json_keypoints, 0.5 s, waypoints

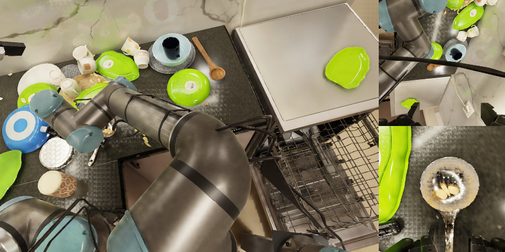R 313 410 19, 0 0 -100, -28 -96 0, 42. L 320 302 560, 61 -39 -69, 76 55 36, 88. Camera 77 -10 771, 41 10 -91, 11 -99 -6
{"right": {"points": [312.8, 409.8, 139.5, 321.5, 439.7, 19.5, 304.1, 380.1, 19.4]}, "left": {"points": [247.6, 349.6, 642.4, 361.3, 331.6, 578.8, 279.6, 273.0, 540.5]}}

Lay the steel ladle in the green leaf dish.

{"right": {"points": [312.9, 409.8, 136.2, 321.0, 437.9, 16.2, 304.7, 381.9, 16.1]}}
